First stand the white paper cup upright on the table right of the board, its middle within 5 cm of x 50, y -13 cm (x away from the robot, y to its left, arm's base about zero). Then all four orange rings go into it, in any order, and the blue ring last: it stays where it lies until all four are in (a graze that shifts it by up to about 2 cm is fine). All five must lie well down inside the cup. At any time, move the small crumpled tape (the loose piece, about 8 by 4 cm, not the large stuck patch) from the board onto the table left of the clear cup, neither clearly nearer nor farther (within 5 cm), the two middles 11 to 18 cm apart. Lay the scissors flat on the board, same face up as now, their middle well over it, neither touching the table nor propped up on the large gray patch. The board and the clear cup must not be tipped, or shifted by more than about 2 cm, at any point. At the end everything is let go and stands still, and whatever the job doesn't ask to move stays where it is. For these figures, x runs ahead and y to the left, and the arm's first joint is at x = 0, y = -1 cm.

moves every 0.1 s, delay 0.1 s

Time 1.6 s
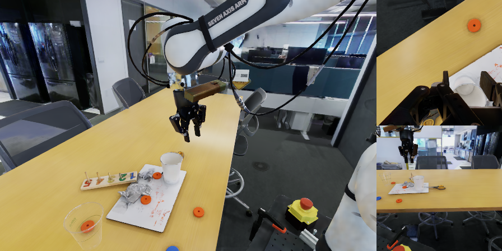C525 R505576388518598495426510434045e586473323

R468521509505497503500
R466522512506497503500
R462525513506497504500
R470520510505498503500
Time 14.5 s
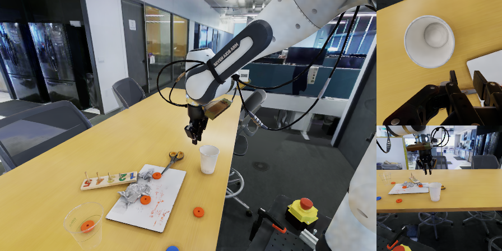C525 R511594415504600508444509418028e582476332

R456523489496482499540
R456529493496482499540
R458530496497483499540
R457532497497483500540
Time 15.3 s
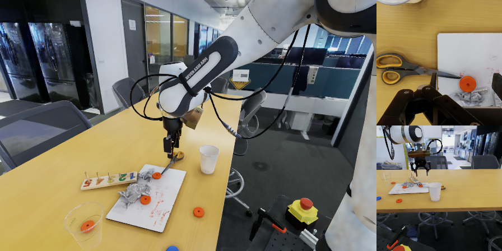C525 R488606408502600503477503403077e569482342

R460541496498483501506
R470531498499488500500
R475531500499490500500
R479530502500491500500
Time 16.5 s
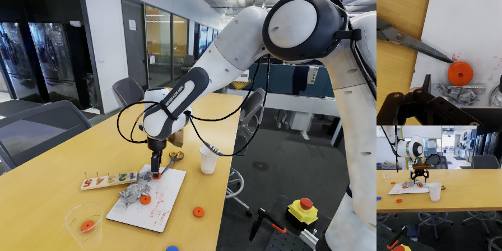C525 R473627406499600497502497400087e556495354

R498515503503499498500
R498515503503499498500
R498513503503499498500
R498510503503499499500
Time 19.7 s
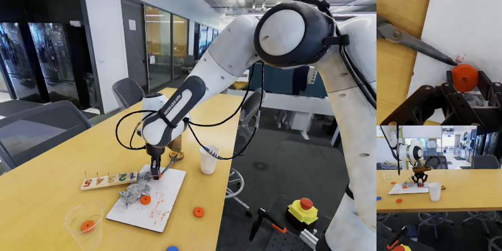C525 R471632406501600500503500400037e553498355

R501499500500500500463
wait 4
R501490500
R501481500
R510464502500503500490
R520451503499505500490
R539445506498508499490
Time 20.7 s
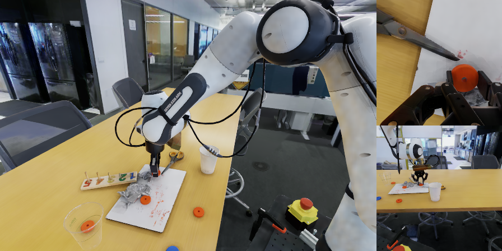C525 R471630407500600501503501400037e554497354

R554445506498510499490
R561455504497511500490
R561465501497510500490
R557473497496509500490
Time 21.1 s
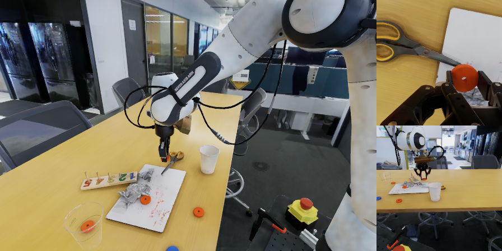C525 R482613414500600503493503400037e563488349

R554479496496508500490
R553481497496508500490
R552483498497507500490
R553484499497507501490
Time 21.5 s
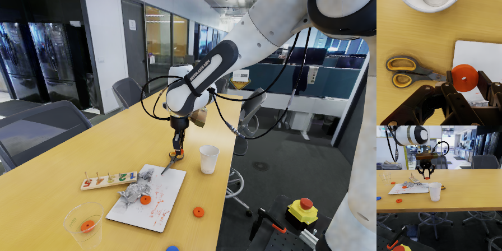C525 R496607417501600502482503402037e571482344

R553485499497507501490
R552486498497506501490
R548488498497505501490
R542491496496504502490
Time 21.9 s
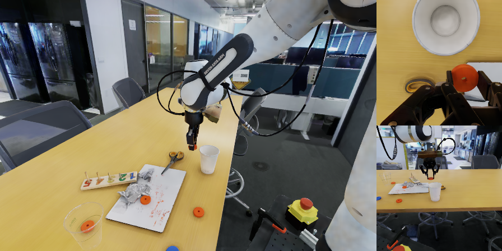C525 R509604420502600503474503403037e577479341

R536493495496503502490
R529495494496502502490
R524496493497501501490
R517497492497500501490
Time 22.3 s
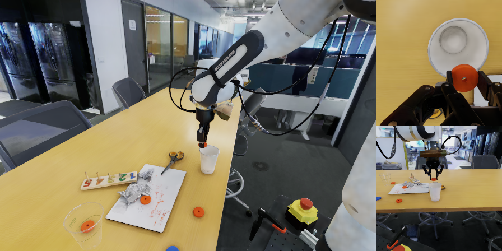C525 R520602423501600502469503405037e581477338

R514499491497499501490
R513500492497499502490
R513501493497499502490
R514502494497499502490
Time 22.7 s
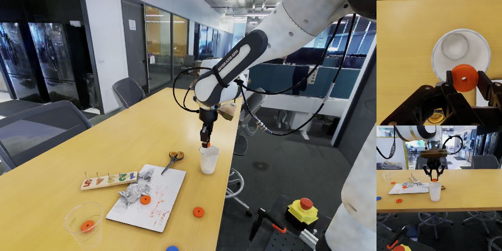C525 R524602423502600502467502406037e582477337

R513502495498499502490
R511502495498499502490
R508501494498499502490
R505499494498498503490
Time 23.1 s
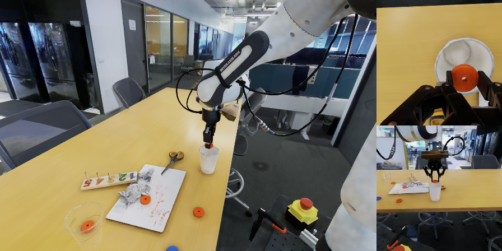C525 R527603423502600501466502406037e583477337

R503499494499498503490
R503499494499498503490
R503499494499498503490
R503499494498498502490
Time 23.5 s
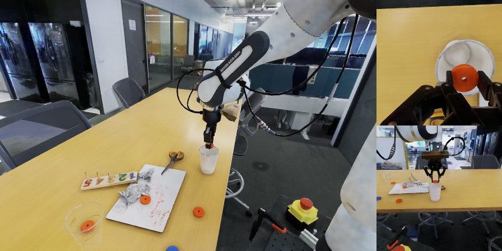C525 R527603423502600501466502406037e583477337

R503498494498498502490
R502498494498498502490
R503498494498498502490
R502498494498498502490
R503498494498498502490
R503498494498498502490
R502498494498498502490
R502498494498498502490
R502498494498498502490
R502498494498498502490
R502498494498498502490
R503499494
R503499495
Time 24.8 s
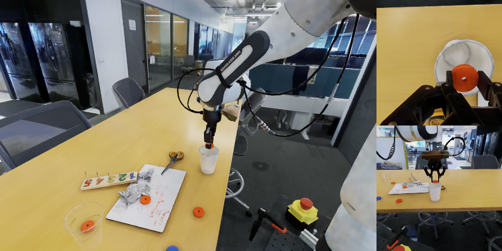C525 R527603423501600500467501406037e583476337

R502499496
R500499497
R500500497
R500500497
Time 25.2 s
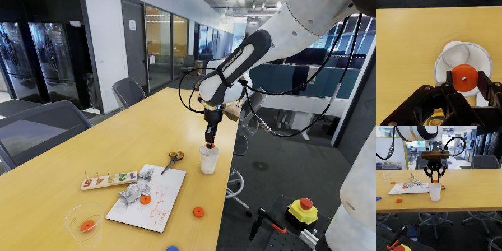C525 R528603422501600500467500406037e583476336

R500500497
R500500497
R499509498
R499518498
R498530499
R497540502
R496540504
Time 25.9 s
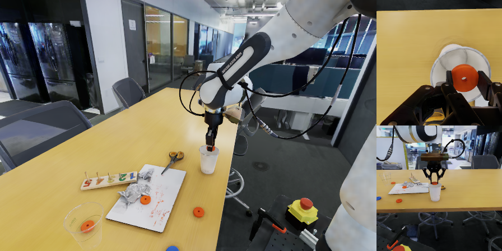C525 R529606421501600499467499405037e583477337

R496537505
R495525506501500501514
R495515506
R496508505
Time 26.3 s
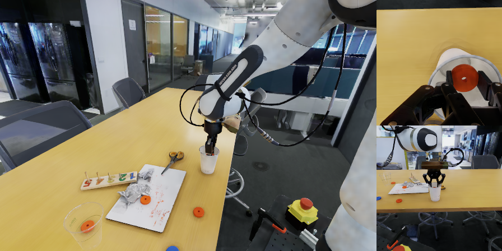C525 R529615420501600499467499405037e580479342

R496505505501500501496
R496505504501500501495
R496505504501500501495
R496505504
